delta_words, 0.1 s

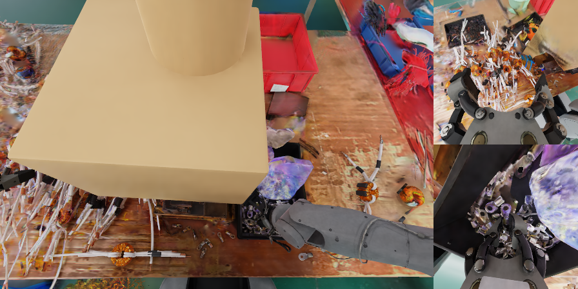R 168 784 90, -18 96 20, 72 -1 69, 12. L -424 409 154, 31 59 75, 93 -2 -37, 121. Camera 802, 1 91 42, 100 -1 0

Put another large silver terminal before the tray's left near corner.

R down 2 near 4 tipnear 1 close 12
